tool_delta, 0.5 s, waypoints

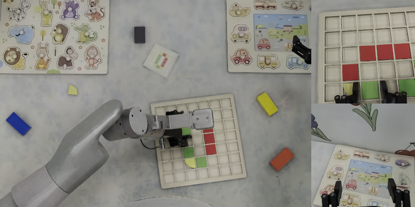R 352 817 304, -20 55 81, 97 1 24, 71. L 76 997 122, 56 82 7, 12 0 -99, 33. Camera 1019, 0 98 19, 100 0 0

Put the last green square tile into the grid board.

L461482436500500500501
